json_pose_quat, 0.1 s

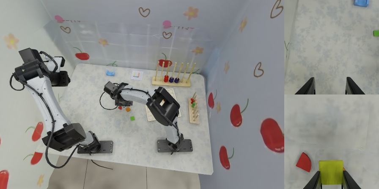R 261 59 72, 30 -1 -95, -1 -100 1, 24. L 260 331 325, 51 1 -86, 1 -100 -1, 34. Camera -168 -46 914, 50 0 -87, -1 -100 -1
{"right": {"position": [0.261, 0.059, 0.072], "rotation": [0.006, 0.988, -0.005, 0.153], "gripper": 0.024}, "left": {"position": [0.260, 0.331, 0.325], "rotation": [0.005, -0.964, -0.004, -0.265], "gripper": 0.034}}

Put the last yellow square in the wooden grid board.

{"right": {"position": [0.262, 0.022, 0.080], "rotation": [0.000, 0.990, 0.011, 0.140], "gripper": 0.018}, "left": {"rotation": [0.005, -0.964, -0.004, -0.264], "gripper": 0.033}}
